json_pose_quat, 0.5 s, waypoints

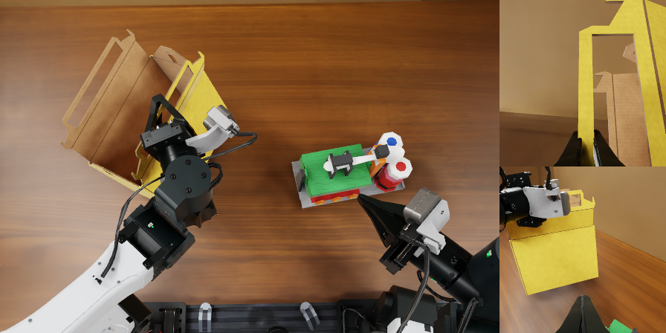R 163 -141 338, 69 70 -16, 72 -70 2, 0. L 328 158 318, 94 32 -6, 0 -18 -98, 9. Camera 28 21 917, 31 0 -95, -1 -100 0
{"right": {"position": [0.163, -0.141, 0.338], "rotation": [0.245, -0.701, -0.302, -0.598], "gripper": 0.000}, "left": {"position": [0.328, 0.158, 0.318], "rotation": [0.521, -0.627, 0.372, -0.444], "gripper": 0.009}}

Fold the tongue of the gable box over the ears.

{"right": {"rotation": [0.245, -0.702, -0.300, -0.597]}, "left": {"position": [0.308, 0.124, 0.285], "rotation": [0.577, -0.579, 0.402, -0.412], "gripper": 0.000}}
